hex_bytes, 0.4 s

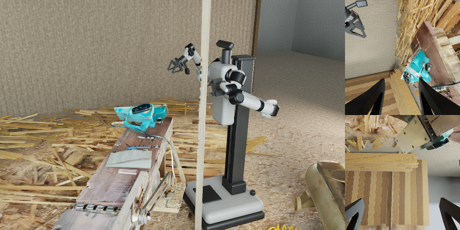R -10 446 2144, -75 60 -26, 34 2 -94, 89. L 227 484 1778, -47 37 80, 20 93 -31, 42. Camera 818, 0 34 94, 100 0 0

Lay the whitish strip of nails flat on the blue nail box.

80080080080080080001A80CA1187A90A8D8823859
